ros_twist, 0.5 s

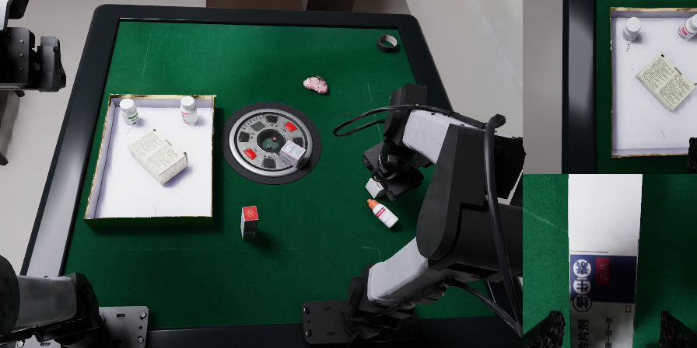R 269 -330 39, 17 -23 -96, -90 -44 -5, 57. L 275 273 306, 48 -2 -88, -1 -100 2, 94. Camera -121 -1 704, 52 -9 -85, -5 -100 7

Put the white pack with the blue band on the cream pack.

right_twist: {linear: {x: 0.000, y: -0.005, z: -0.034}, angular: {x: 0.03, y: 0.10, z: -0.01}}
right_gripper: {position: 0.045}
left_twist: {linear: {x: -0.001, y: -0.001, z: 0.000}, angular: {x: -0.01, y: 0.00, z: -0.01}}
left_gripper: {position: 0.094}
